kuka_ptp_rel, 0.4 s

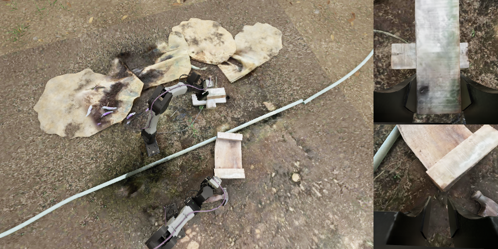R joints 23 67 23 15 -6 -2, 295 -124 244, 75 44 -49, 49 -87 -3, 31. L joints 29 119 80 -11 35 28, 476 442 236, 75 -24 -62, -25 -97 7, 63. Camera 121 -145 1512, 11 31 -94, 94 -34 0

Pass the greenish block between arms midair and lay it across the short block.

R: PTP_REL {A1 -0.01, A2 -0.21, A3 0.02, A4 -0.06, A5 0.03, A6 0.04}
R: GRIP(29.6)
L: PTP_REL {A1 0.22, A2 1.08, A3 -1.05, A4 2.13, A5 0.15, A6 0.19}
L: GRIP(21.9)
